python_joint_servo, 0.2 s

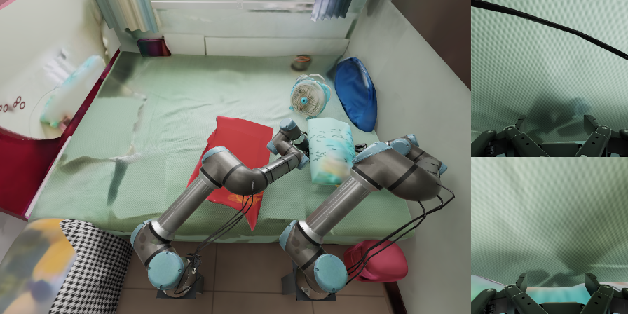R joints 39 -42 70 -88 -58 -138, 614 -606 61, 14 67 -73, -98 20 0, 88. L joints 42 -24 48 -142 -118 41, 644 -397 56, -7 -62 -78, 100 -10 -1, 88. Camera -96 39 1116, 56 1 -83, 1 -100 0
right.servo_j([0.685, -0.725, 1.224, -1.539, -1.011, -2.402])
right.gripper.move(0.088)
left.servo_j([0.741, -0.417, 0.844, -2.475, -2.061, 0.721])
left.gripper.move(0.088)

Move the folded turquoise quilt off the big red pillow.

right.servo_j([0.688, -0.693, 1.233, -1.581, -1.015, -2.405])
left.servo_j([0.736, -0.380, 0.835, -2.513, -2.062, 0.718])
